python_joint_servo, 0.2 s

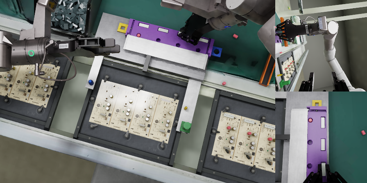R joints 72 17 -83 -64 21 36 60, 493 35 56, 0 43 -90, 100 0 0, 7. L joints -36 80 72 -99 -124 36 -57, 357 178 204, 28 -95 14, -13 10 99, 40. Camera 141 45 854, 20 8 -98, 27 -96 -2
right.servo_j([1.258, 0.297, -1.441, -1.121, 0.368, 0.629, 1.042])
right.gripper.move(0.007)
left.servo_j([-0.633, 1.404, 1.254, -1.728, -2.171, 0.635, -0.998])
left.gripper.move(0.040)

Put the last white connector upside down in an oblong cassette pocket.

right.gripper.move(0.020)
left.servo_j([-0.665, 1.380, 1.240, -1.699, -2.130, 0.667, -0.964])
left.gripper.move(0.041)
